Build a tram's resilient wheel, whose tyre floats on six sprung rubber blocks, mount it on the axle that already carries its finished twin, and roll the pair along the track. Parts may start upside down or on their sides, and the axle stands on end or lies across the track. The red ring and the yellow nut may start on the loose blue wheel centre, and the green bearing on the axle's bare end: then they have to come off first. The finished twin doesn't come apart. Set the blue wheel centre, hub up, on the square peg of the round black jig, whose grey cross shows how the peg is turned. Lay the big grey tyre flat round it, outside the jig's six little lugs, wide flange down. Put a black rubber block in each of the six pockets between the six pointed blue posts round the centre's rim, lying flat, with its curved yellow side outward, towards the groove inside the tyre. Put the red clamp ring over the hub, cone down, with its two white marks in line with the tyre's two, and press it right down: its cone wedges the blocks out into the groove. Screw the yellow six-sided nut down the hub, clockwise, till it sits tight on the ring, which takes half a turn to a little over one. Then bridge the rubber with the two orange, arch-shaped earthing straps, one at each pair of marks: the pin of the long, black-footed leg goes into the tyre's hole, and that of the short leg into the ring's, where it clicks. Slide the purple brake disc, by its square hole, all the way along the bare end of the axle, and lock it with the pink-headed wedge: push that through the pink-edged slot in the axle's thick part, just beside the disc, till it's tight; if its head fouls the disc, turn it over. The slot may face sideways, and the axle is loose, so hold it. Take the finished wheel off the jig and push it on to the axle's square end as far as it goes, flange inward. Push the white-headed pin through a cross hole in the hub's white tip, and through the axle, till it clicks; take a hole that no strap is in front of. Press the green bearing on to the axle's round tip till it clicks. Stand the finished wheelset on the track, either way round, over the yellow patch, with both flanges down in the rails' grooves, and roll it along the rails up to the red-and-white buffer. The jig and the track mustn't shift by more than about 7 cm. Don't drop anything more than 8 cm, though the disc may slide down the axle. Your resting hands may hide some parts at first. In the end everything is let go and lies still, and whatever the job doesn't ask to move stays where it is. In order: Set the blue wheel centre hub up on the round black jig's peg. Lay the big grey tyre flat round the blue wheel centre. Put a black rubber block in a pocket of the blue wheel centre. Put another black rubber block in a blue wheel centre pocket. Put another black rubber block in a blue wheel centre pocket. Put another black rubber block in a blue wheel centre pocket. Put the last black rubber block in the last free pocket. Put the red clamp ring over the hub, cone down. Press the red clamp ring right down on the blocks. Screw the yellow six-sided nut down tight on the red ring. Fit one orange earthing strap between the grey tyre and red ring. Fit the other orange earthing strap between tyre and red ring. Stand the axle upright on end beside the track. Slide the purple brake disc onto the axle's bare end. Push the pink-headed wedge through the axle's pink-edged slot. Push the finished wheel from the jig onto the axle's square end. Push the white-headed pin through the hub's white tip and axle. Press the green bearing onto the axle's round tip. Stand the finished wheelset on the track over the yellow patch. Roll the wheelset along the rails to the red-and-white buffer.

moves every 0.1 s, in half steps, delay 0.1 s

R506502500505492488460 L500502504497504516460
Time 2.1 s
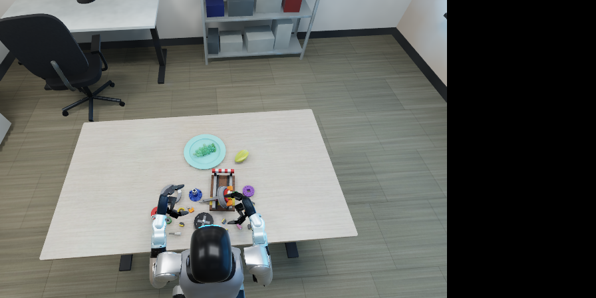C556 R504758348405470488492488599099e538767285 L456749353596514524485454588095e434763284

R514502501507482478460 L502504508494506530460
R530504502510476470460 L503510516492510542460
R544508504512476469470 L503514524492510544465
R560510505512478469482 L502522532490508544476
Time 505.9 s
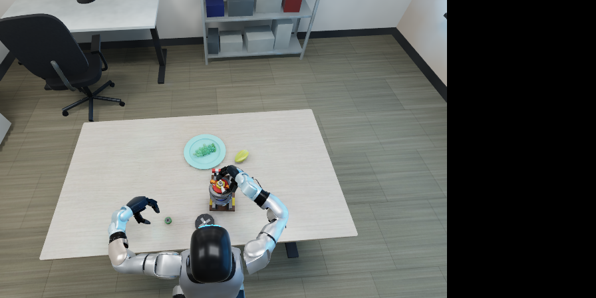C556 R497749373411533468473520594067e550728331 L419766341550579466555502584046e409734294

R498504502498500498490
R498504502498498498484
R500504502500498498488
R500504502500500498489
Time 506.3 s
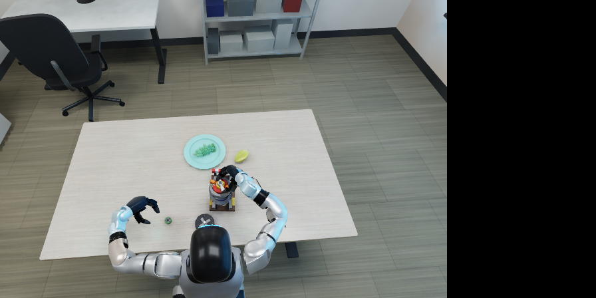C556 R497750373412533467473522594058e549727332 L419766341550579466555502584046e409734294

R500502500500500498489
hold
hold
hold
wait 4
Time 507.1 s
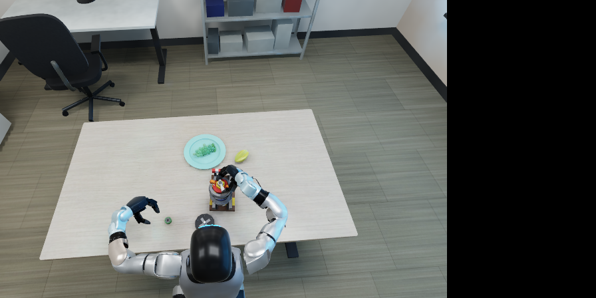C556 R497750373412533467473522594058e549727332 L419766341550579466555502584046e409734293

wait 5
R500500500500500500514 L508514508507500514500
R500498500 L515528515515500527500
R500498500500500500512 L527548523518502533500
R500498500500500500509 L533560530520504533500
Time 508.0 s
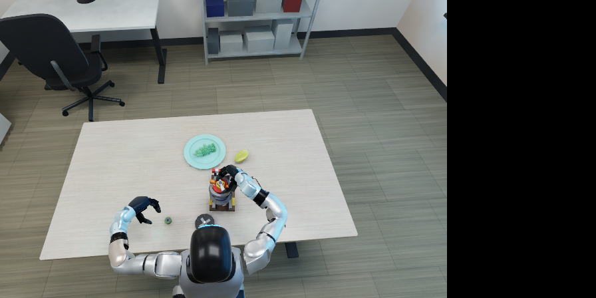C556 R497750373412534467473522594060e549727332 L420769342543585470554502584046e409734292

R500498500500500500507 L527554527517502527500
R500498500500500500506 L525560523517502527500
R500498500500500502506 L525566523517502529500
R500498500500500502505 L523560519515504525500
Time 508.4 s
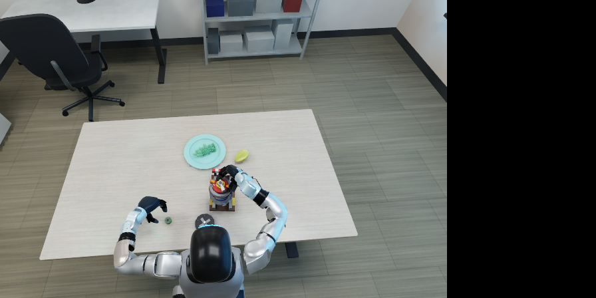C556 R497750373412534467473522594063e549727332 L425780346528594479555503584046e410738293

R504486502500500502505 L515562511513504521500
R508474504500500502505 L512568503509502514500
R518466509500500502505 L506550500505502510500
R527458517504500502505 L500522500502500506500
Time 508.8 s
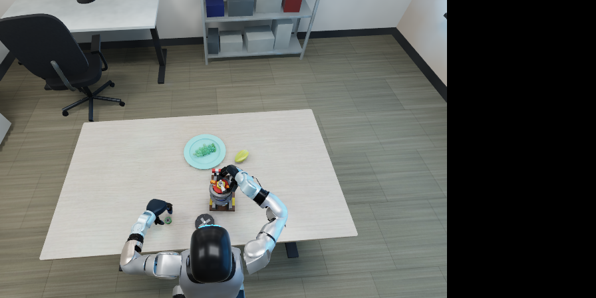C556 R498749373412534466473524593063e549726332 L429791347518597484556503583046e413743294

R533456522506500504505 L500504502
R537456524508500504505 L504502502
R540460532510494503500 L504502502
R542460540512490503500 L504500502
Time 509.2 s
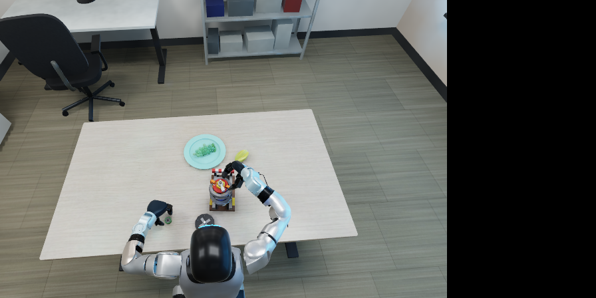C556 R504744376412534466473525593064e551723331 L428793347516598485555504583046e414744294

R556476543516480501477 L506500502
R570490542518474499477 L506500502
R558494531518478499484 L506500502
R560508511516480499494 L506500502
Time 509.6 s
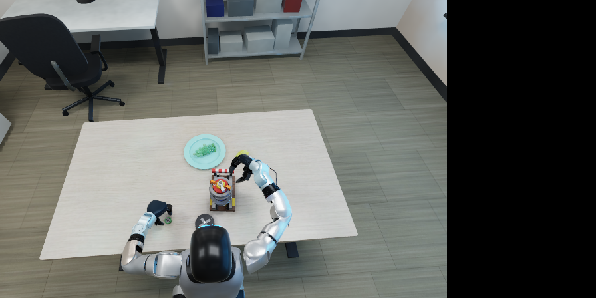C556 R513742382417536458463520591049e552721330 L428793347516598485555504584046e414744294

R561518491516476499500 L506500502
R565520485518476501500 L506500502
R563516479520478501500 L506500502
R559516473520478503500 L506500502
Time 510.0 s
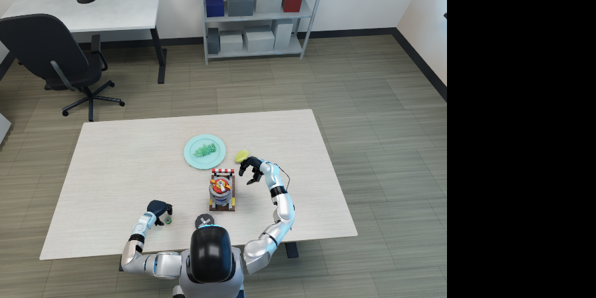C556 R525748380423540450453517587046e555724328 L428793347516598485555504583046e414744294

R558516469518476503500 L506500500
R535502482516484505500 L504500500
R533502478516486503500
R542510468516486503500
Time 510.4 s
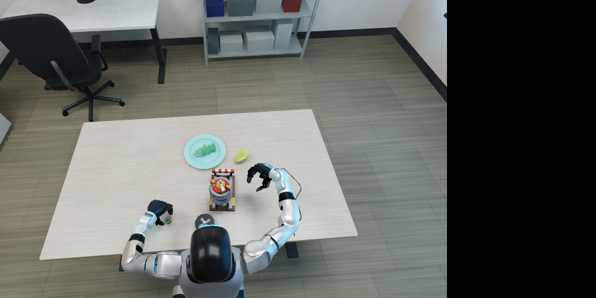C556 R534754375430544444444514582046e559727324 L428793348516598485556504583046e414744294

R550518459518482505500
R529502475516486507500
R529500473518486507500
R536506464518484505500
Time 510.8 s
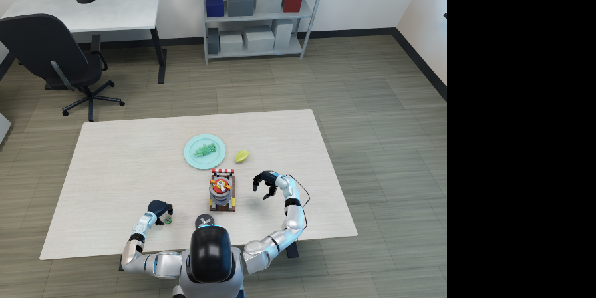C556 R541759367436547440437512577046e562729319 L429793348516598485556504583046e414744294

R540512456518482505500
R530500471518488505500
R521492475518488505500
R515490475516490505500
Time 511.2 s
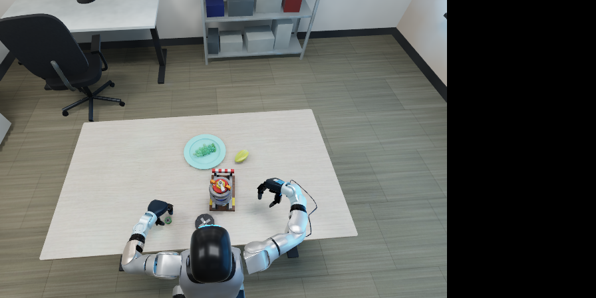C556 R546764359443550435429510570046e564730315 L429793348516598485556504583046e414744294

R513490475516490507500
R509488480516490507500
R507486488514492507500
R506486492514494505500
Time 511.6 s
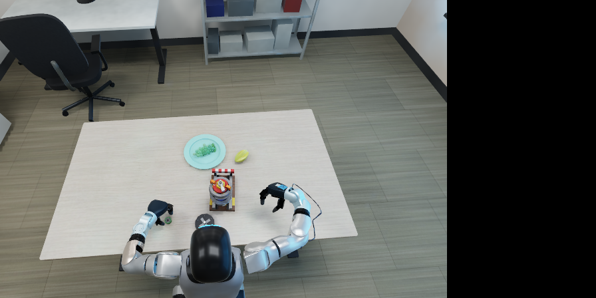C556 R549765354447552433425508566046e566730312 L429793348516598485556504583046e414744294

R506488492512496505500
R508488492512498505500
R506488492512496505500
R506488492510496505500
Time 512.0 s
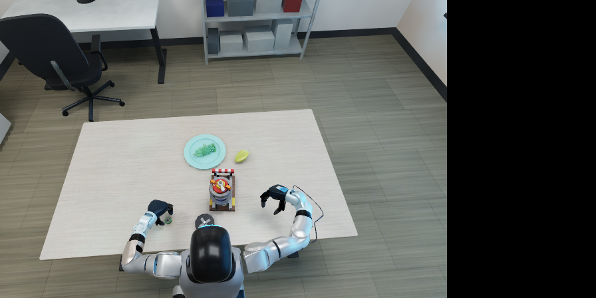C556 R550766351449554433423506563046e567730311 L429793348516598485556504583046e414744294

R504488498510498503500
R504486502508500502500
R504486506508502502500
R504486506508502504500
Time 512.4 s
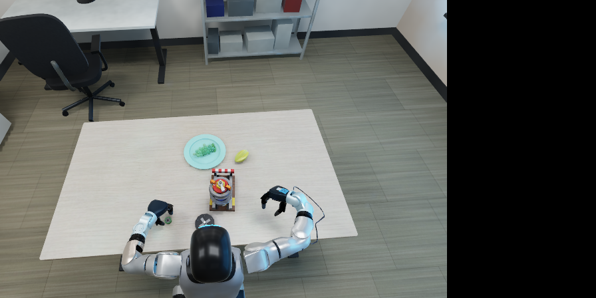C556 R550766350450554432421505562046e567729310 L429793348516598485556504583046e414744294

R504486506508502504500
R502486506508502504500
R502486506508502504500
R502486506508502504500
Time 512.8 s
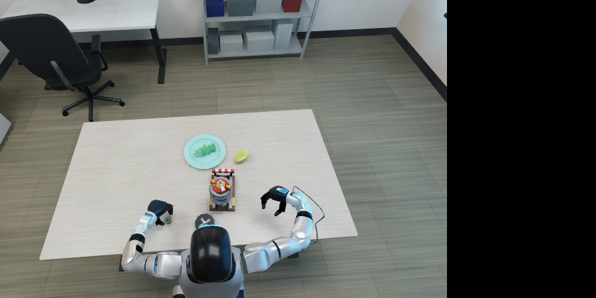C556 R550766350451555432421505561046e567729310 L429793348516598485556504583046e414744294

R504486506506502504500
R502486506506502504500
R502486506508502504500
R500484508508502504500
R502486508508504504500
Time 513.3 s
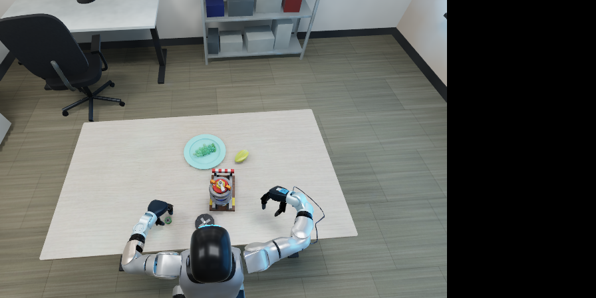C556 R550766350451554432421505561046e567730310 L429793348516598485556504583046e414744294

R504486508508504504500
R504486508508502504500
R504486506508502504500
R502486506508502504500
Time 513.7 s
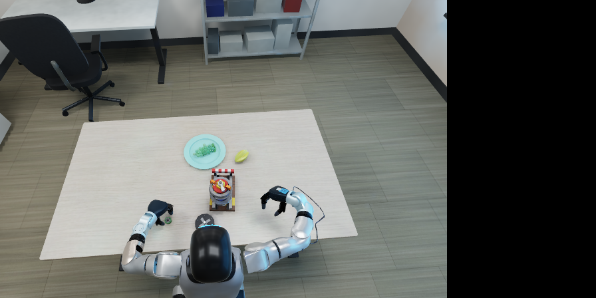C556 R550766350451554432421505561046e567730310 L429793348516598485556504583046e414744294

R500484508508502504500
R502484508508504504500
R504486508508504504500
R504486506508502504500
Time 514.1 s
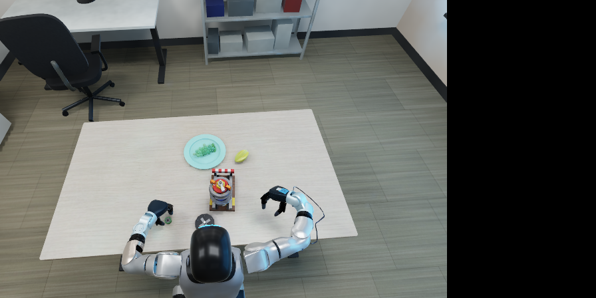C556 R550766350451554432421505561046e567730310 L429793348516598485556504583046e414744294

R502486506508502504500 L500510500
R502486506508502504500 L500520498
R502486506508502504500 L498524498
R504486508506504504500 L498514500
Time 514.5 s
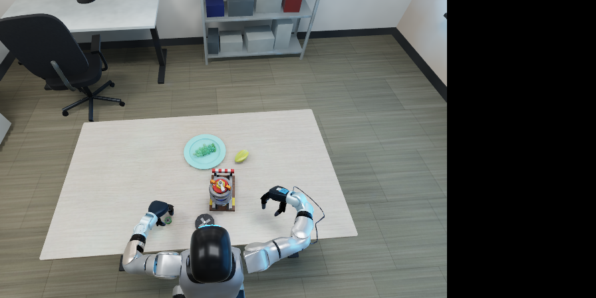C556 R550766350451555432421505561046e567730310 L429795347516598485556504583046e414745294

R502486506506502504500 L498512500
R502486506508502504500 L498512500502502502500
R500486508508502504500 L500516500
R502486508508504504500 L500516500
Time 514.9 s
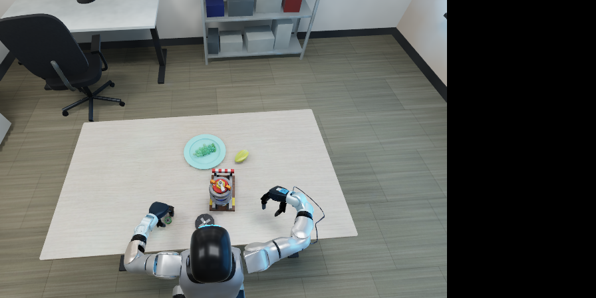C556 R550766350451554432421505561046e567730310 L429797347516598485556503583046e415746295

R502486508508504504500 L500514500
R502486508508502504500 L498508500
R504486506506502502500
R504486506506502502500
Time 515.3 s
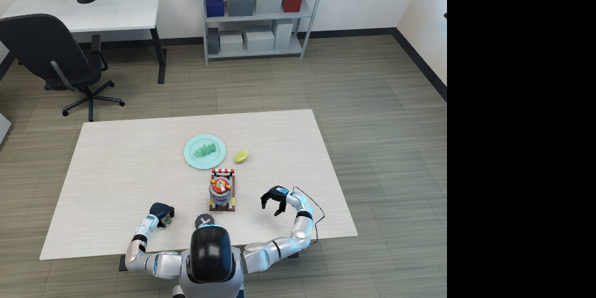C556 R550766350451554432421505561046e567730310 L429799347515598486556503583046e416747295

R502486506508502504500
R504486508508502504500 L498502500498500500471
R504486508508502504500 L500502500498500500471
R502486506508502504500 L498502498498500500479
